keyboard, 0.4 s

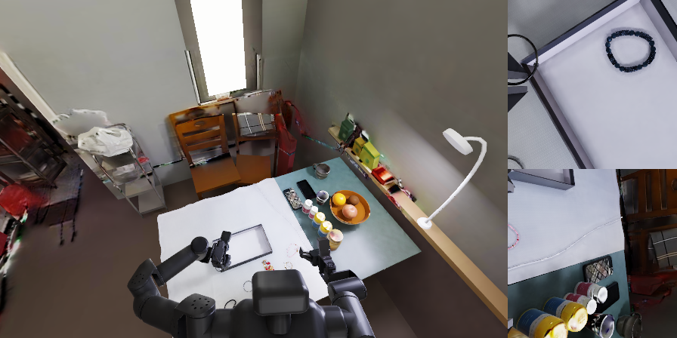R 256 1113 437, -17 57 80, 98 3 18, 107. L -184 1234 373, 0 100 0, 98 0 -19, 7. Camera 1316, -2 77 64, 100 2 0

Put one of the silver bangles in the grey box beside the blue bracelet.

L> d21 f28 w47 q10 x7
